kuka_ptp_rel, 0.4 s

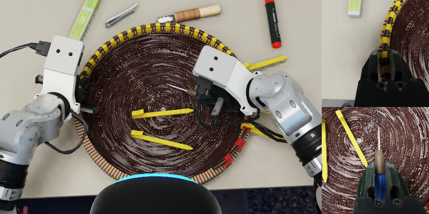R joints -48 -42 38 10 26 35 47, 338 -63 43, 26 68 -69, 93 -36 -1, 13. L joints -33 39 -11 -6 -58 64 18, 366 151 46, 71 -19 -68, -25 -97 0, 14. Camera -2 0 864, 36 1 -93, 1 -100 -1

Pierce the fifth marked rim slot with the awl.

R: PTP_REL {A1 14.63, A2 -17.49, A3 -16.65, A4 -21.75, A5 13.23, A6 6.39, A7 -2.02}
R: GRIP(0.0)
L: GRIP(0.0)
